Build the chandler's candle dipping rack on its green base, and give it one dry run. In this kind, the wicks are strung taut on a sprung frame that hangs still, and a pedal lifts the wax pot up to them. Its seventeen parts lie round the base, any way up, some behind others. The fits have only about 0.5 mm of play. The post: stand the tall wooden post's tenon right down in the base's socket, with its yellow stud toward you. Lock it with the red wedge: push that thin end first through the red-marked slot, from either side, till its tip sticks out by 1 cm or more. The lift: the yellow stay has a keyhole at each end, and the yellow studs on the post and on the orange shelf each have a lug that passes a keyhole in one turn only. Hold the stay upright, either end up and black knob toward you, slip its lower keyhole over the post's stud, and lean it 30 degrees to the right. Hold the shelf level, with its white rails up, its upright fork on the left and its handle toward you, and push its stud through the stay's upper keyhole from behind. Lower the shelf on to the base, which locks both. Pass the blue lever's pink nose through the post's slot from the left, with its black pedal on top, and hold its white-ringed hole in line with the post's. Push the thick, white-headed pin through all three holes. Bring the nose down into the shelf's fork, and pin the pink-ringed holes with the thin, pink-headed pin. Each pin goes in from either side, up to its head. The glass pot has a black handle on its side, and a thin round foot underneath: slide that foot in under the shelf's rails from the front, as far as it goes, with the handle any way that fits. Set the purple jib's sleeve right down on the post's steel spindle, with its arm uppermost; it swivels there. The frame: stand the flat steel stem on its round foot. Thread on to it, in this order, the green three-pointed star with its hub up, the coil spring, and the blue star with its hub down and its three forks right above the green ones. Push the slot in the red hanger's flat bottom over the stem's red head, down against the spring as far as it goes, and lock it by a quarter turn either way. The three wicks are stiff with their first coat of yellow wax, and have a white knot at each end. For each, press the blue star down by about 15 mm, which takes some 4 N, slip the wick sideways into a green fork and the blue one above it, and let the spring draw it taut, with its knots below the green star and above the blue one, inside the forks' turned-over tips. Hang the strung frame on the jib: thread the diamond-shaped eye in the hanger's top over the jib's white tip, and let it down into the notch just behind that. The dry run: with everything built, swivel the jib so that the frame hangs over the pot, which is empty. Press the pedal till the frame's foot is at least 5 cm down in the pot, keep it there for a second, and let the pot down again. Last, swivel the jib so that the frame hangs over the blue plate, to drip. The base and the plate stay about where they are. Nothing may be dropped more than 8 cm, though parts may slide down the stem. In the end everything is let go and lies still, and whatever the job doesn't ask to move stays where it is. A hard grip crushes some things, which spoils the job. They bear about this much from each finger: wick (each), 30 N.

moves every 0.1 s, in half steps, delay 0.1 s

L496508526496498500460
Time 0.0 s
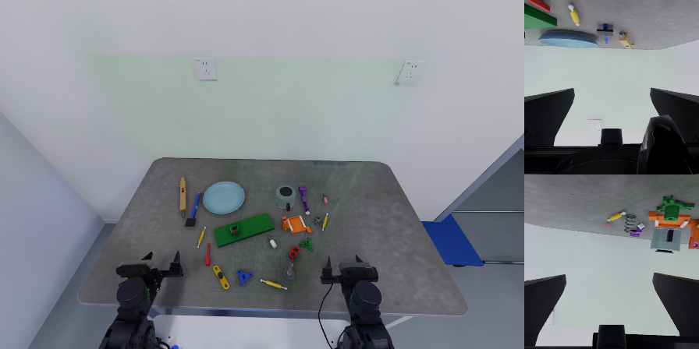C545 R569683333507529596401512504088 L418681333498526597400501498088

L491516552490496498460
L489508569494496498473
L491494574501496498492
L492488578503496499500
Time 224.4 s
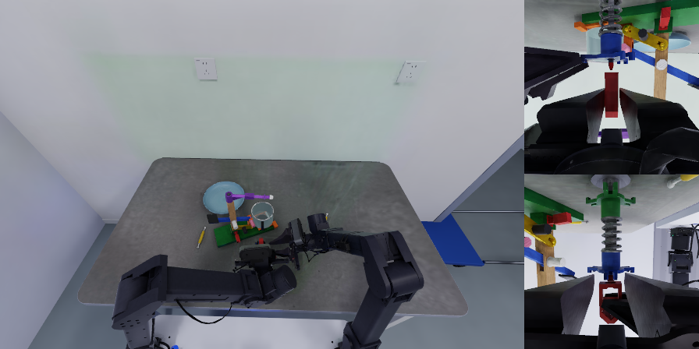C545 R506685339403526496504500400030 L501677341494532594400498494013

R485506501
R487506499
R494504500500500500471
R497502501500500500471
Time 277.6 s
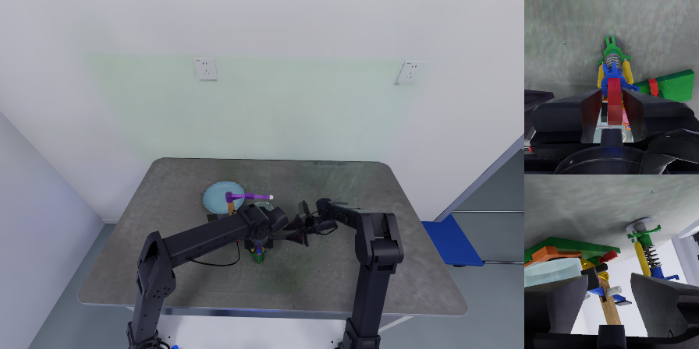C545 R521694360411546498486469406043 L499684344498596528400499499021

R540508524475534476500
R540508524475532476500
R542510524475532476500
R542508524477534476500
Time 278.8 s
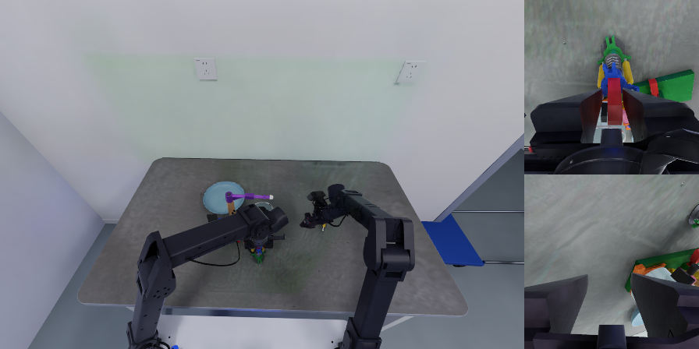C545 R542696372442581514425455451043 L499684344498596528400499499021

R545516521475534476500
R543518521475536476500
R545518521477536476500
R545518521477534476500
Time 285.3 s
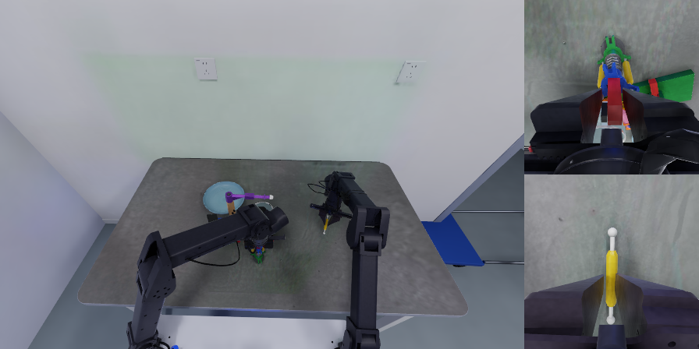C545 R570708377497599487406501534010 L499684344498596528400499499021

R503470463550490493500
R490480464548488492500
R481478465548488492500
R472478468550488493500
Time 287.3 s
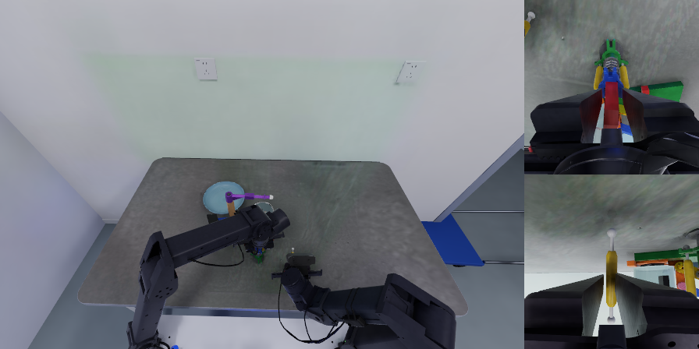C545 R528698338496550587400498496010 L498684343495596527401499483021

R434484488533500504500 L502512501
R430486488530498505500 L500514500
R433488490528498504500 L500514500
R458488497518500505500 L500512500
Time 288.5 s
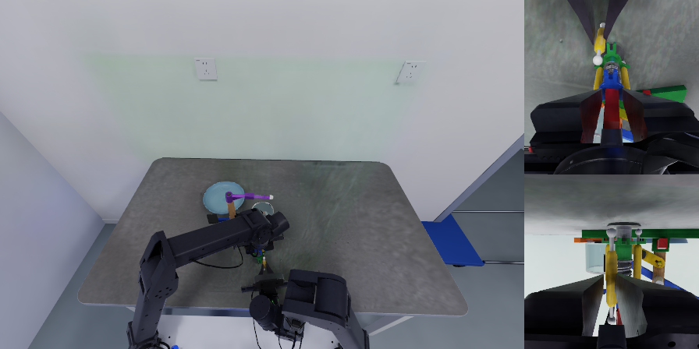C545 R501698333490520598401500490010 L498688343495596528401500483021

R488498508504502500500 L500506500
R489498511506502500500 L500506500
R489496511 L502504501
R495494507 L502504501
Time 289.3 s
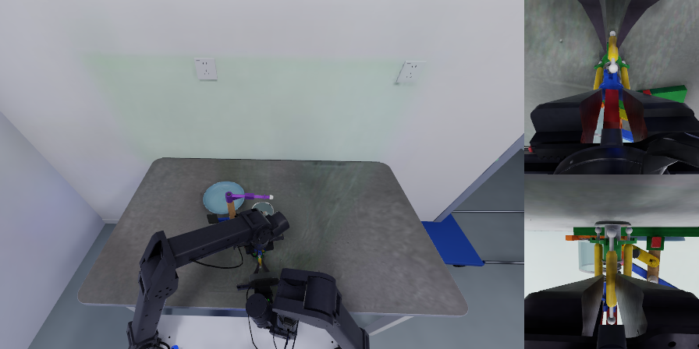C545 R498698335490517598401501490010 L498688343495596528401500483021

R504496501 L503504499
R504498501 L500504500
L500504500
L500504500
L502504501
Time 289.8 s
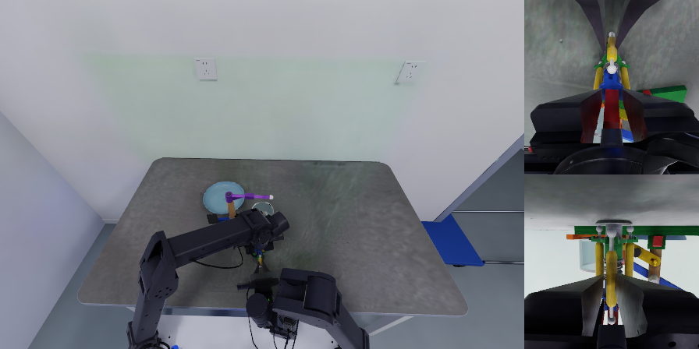C545 R498698335491517598400501491011 L498688343495596528401500483021

L502504501
R499500504 L502504501
R500500506502498501500 L502504501
R499500508 L501504498
R495500509 L501504498
R494502511 L500504500
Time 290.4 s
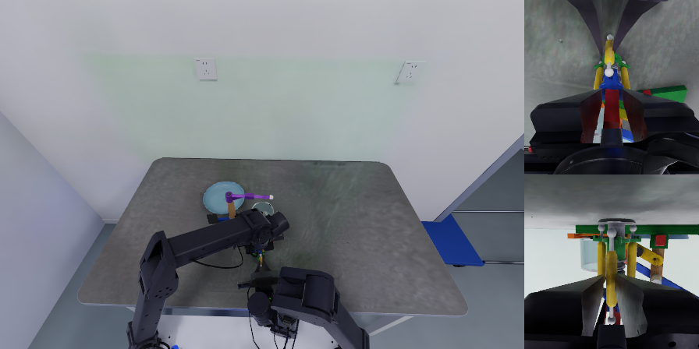C545 R499698336491516598400501491011 L499688343495596528401500483021

R491502512 L500504500
R493500508 L501504498
R495500502 L501504498
L501504498
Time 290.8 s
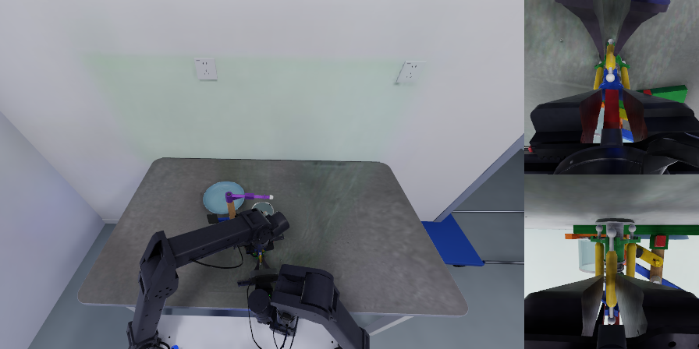C545 R498698338490516598400501490010 L499688343495596528401500483021

L501504498
L501504498
L501504498
L501504498
L500504500
R497500503 L500504500
R497500507 L501504498
R498500510 L501504498
R498500510 L501504498
R498500506 L501504498
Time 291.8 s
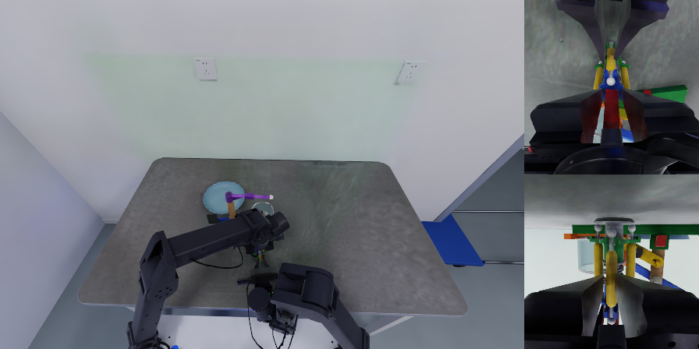C545 R498698339490516598400501490010 L499688343495596528401500483021

L501504498
L501504498
L501504498
L501504498
L501504498
L501504498
L501504498
L501500498
R502500501 L501494498
L501492498
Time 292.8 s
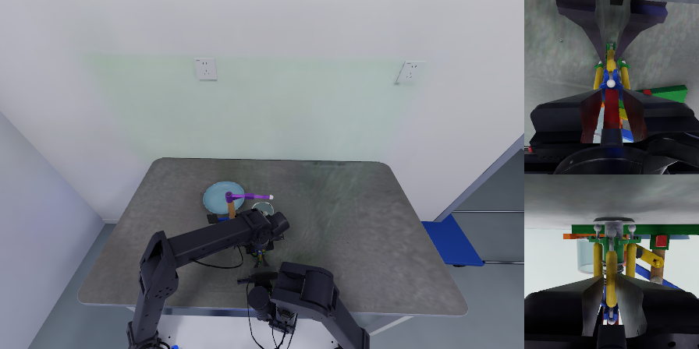C545 R498698340490516598400501490010 L499688343495596528401500483021

R500498500 L499492497
L499492497
R500498500 L499492497
R500498500 L499488497
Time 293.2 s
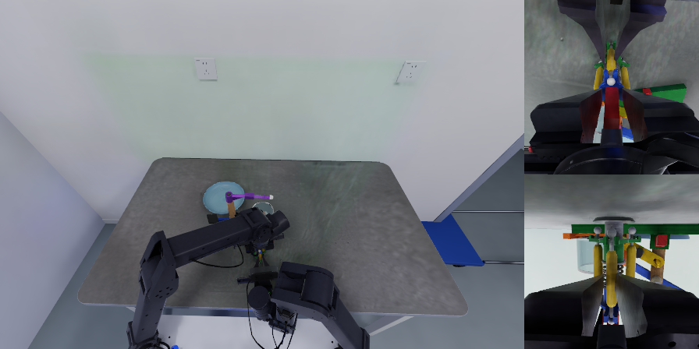C545 R498698340490516598400500490010 L499687343495596528401500483021

R500498500 L499486497
R502498501 L499484497
R502498501 L499484497
R503500499 L499486497
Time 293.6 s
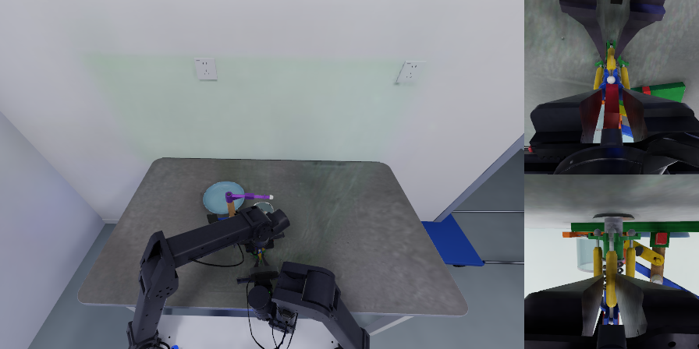C545 R498697340490515598400500490010 L499685343495596528401500483021

L499490497
L499492497
L500492500
L501492498
L498492499
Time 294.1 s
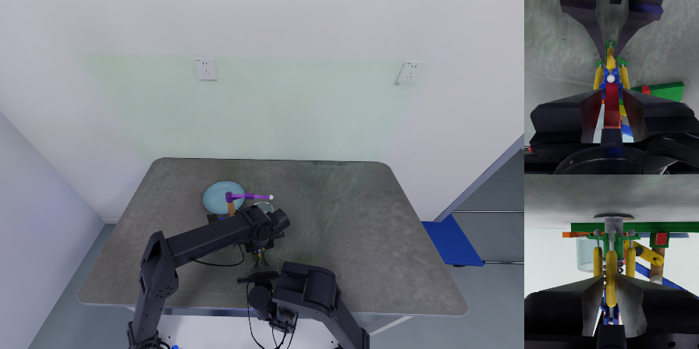C545 R498697340490516598401500490010 L499685343495596527401500483021

L498494499
L500494500
L500494500
L500494500
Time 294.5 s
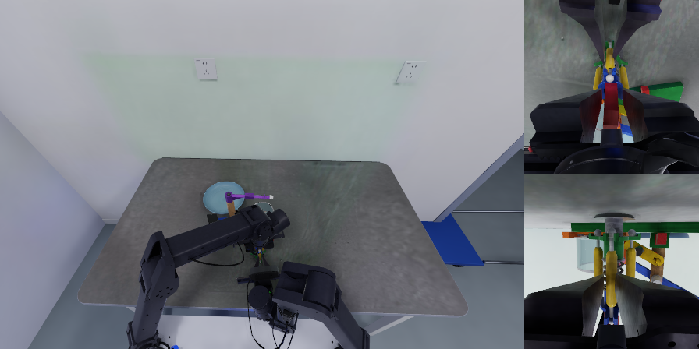C545 R498697340490516598401500490010 L498685343495596527401499483021

hold
hold
hold
hold
R500500500500500500508 L500500500500500500509
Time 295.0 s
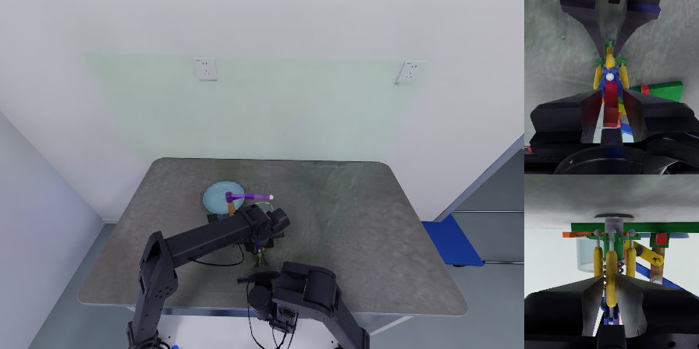C545 R498697340490516598401500490010 L498684343495596527401500483021

R501500498500500500508 L500500500500500500509
R501500498500500500506 L500472500502500501505
L500446500
R501498498 L495430502
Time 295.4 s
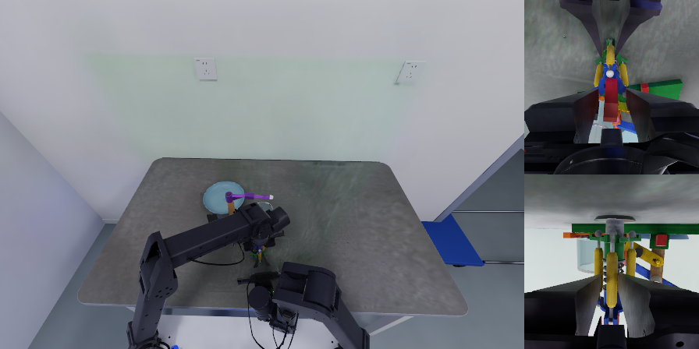C545 R498697339490516598401501490017 L499681343496596528401500483029

R500498494 L486428503503504503500
R500498494 L484446503502504505500
R504496474 L464466516509514504500
R509496454 L444476530516522502500
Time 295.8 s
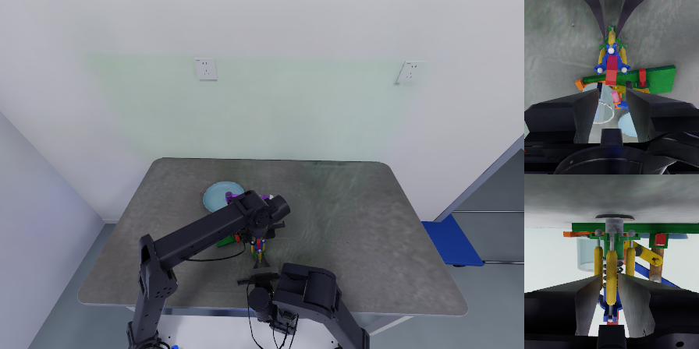C545 R498697338490516598401501490017 L497668343497596529401502486029

R506468466491498501500 L439476543522526500500
R503442493483498500500 L448474547522526498500
R502448505484498498500 L466484534518522498500
R500462511475494493512 L464484533519524496500
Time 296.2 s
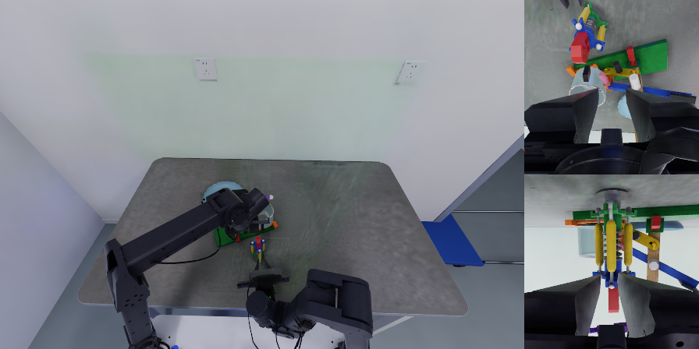C545 R499688334489520597401499489017 L486664349502592539400503499029

R497456518467492492512 L455480539520528497500
R493466523462490494507 L447472544523530496500
R495498518459490491500 L446470546524532494500
R499516508471492491500 L449472545524534494471
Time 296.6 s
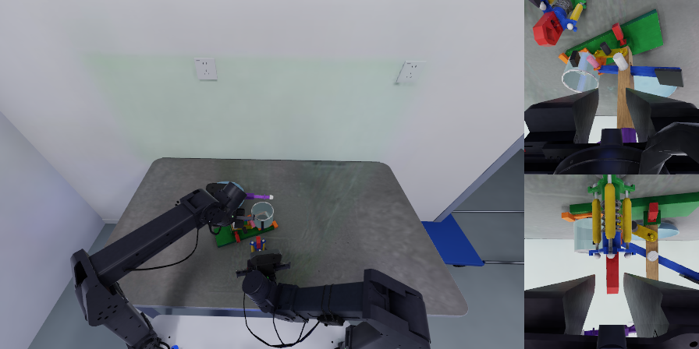C545 R498680338486538591401499485028 L475660355511587548401504514029

R499510502486496497500 L451472544526534495471
L452472542525534497483
R496496500 L452470542525534497500
R496496500 L474478529517524496500
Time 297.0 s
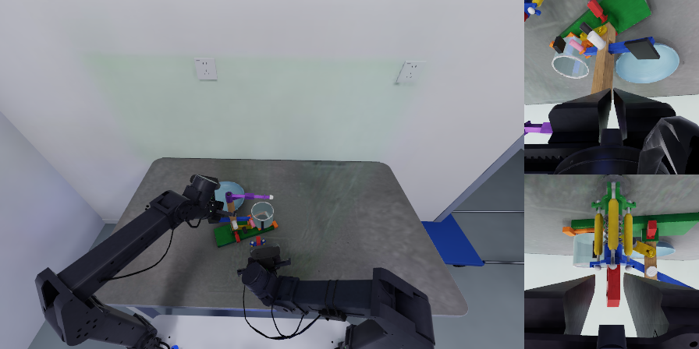C545 R498682338485547587402501482028 L463656361522580555406504533000

R495496502 L477480526517522496500
R497496503 L478484524515524495500
R497498501 L470480527517522496500
L487484518513516499500
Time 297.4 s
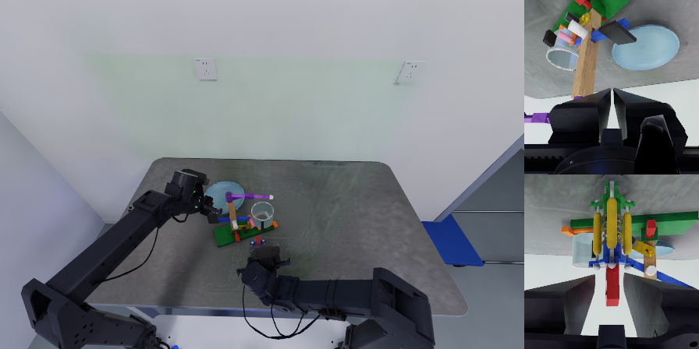C545 R498682338485547587402501482028 L457654365530576558410503543000

L492486514511514498500
L492486514510514497500
L488486515510512497500
L492486514510510497500
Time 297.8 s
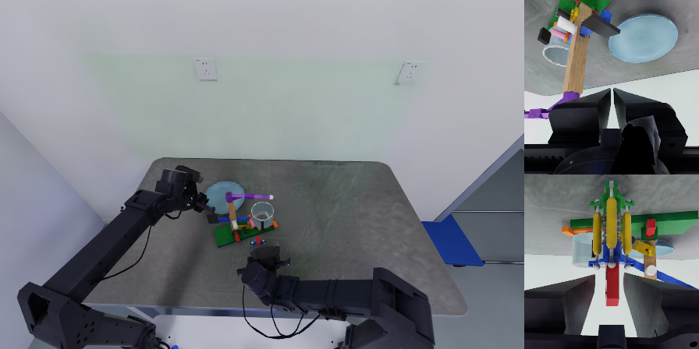C545 R498682338485547587402500483028 L452652368535572560413500550000

L495486513510510495500
L495488513508510495500
L495488513508510497500
L496490511507510498500
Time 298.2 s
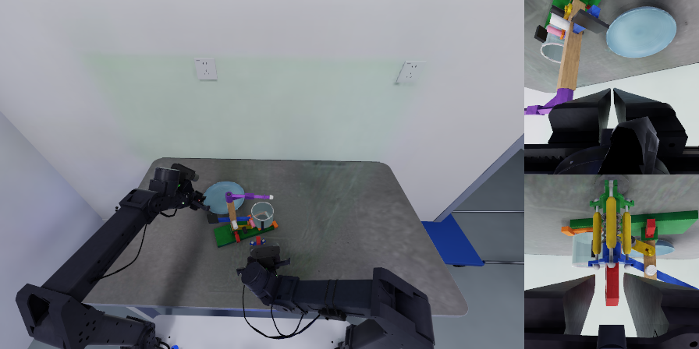C545 R498682338485547587402500483028 L450651370538570560415500553000

L501492509507508498500
L504492506505506498500
L507494505505504498500
L507496505
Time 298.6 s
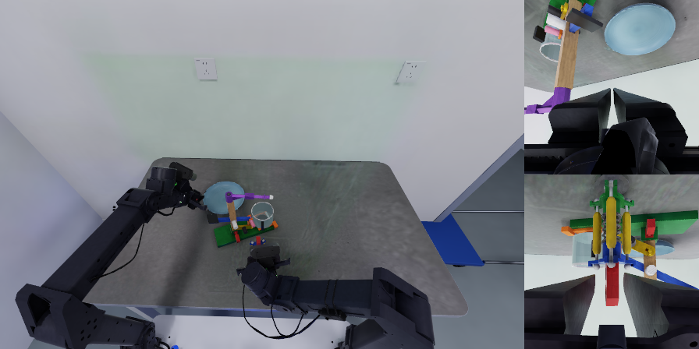C545 R498682338485547587402500483028 L449650370539569560417499556000

L505494504
L505494504
L505496504
L504498501
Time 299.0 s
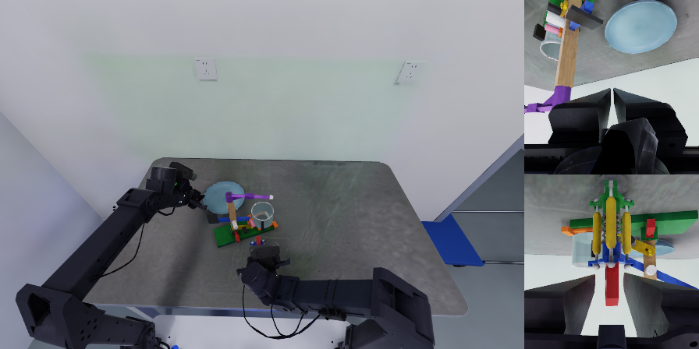C545 R498682338485547587402500482028 L449650371540568561417498556000

hold
hold
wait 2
R498508516500504500500
R494516532500506500500
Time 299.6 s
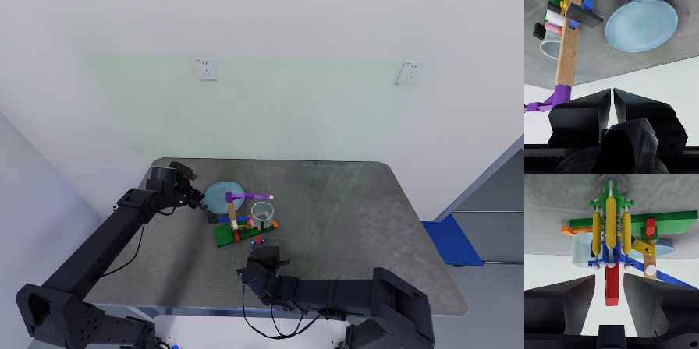C545 R497682338485547587402500483028 L449650371541568561418498557000

R495516535
R497510525
R498504512
R498502506
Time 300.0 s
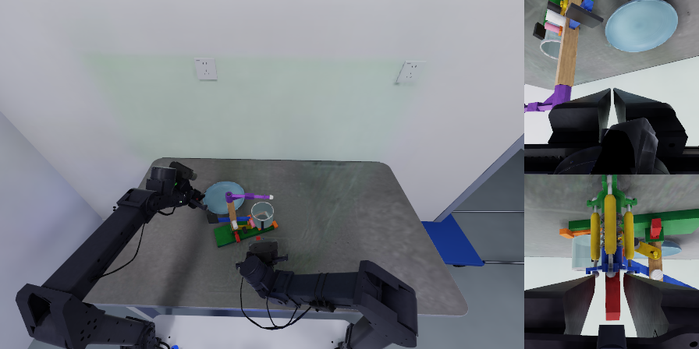C545 R497684343487547587401499486028 L449650371541568561418498557000

R499502502501500498473
R502502501501500498473
R502500501501500498485
R502502501499500497487
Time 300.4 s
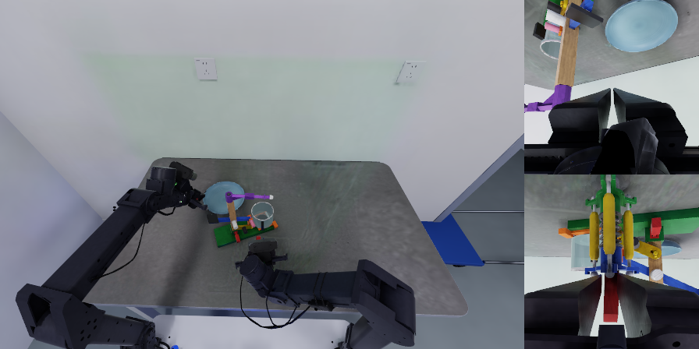C545 R496685344487547587401499486014 L449650371541568561418498557000

R502502501501500498487
R502502501500500500487
hold
hold
hold
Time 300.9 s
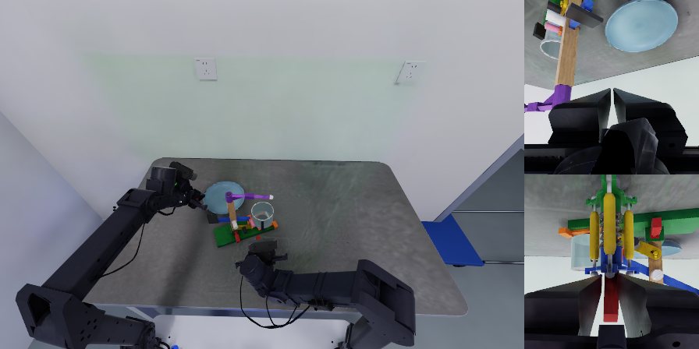C545 R496685344487547588401499486014 L449650371541568561418498557000

hold
R501482498
R501466498
R500452500
R499446502
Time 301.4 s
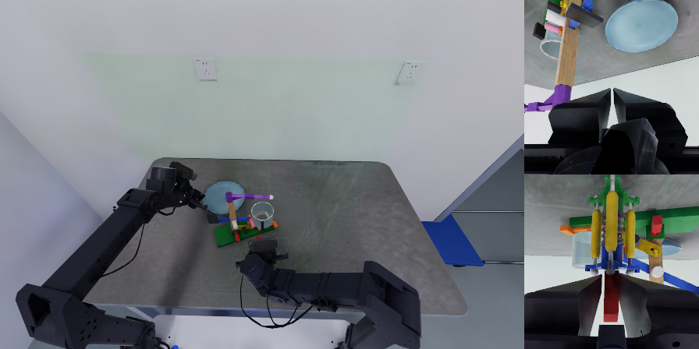C545 R497682344487548587401500485014 L449650371541568561418498557000

R497460501
R497480501
R497490501
R496490500
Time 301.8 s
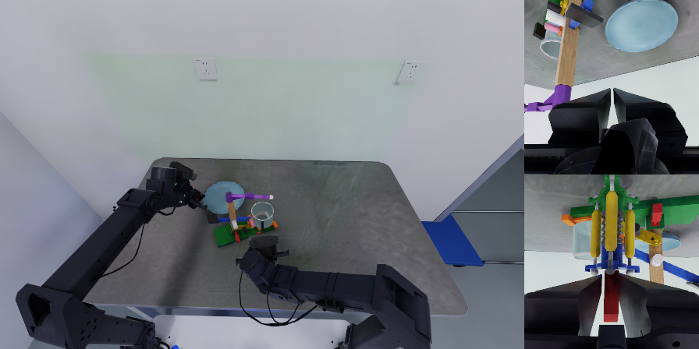C545 R497677344487548587401501485014 L449650371541568561418498557000

R495488502
R497488503
R497490503
R499494502
R499494502
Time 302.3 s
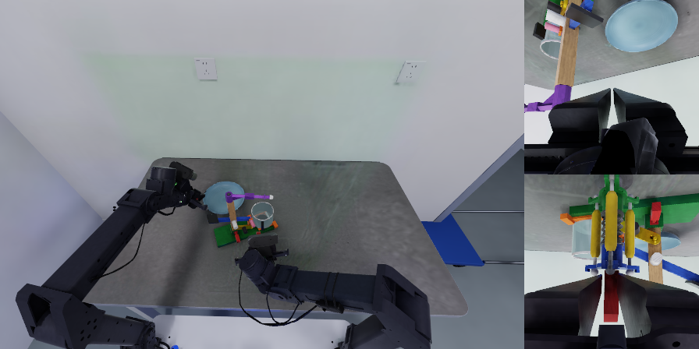C545 R497677344487548587401500485014 L449650371541568561418498557000

R499496502
R500496500
hold
hold
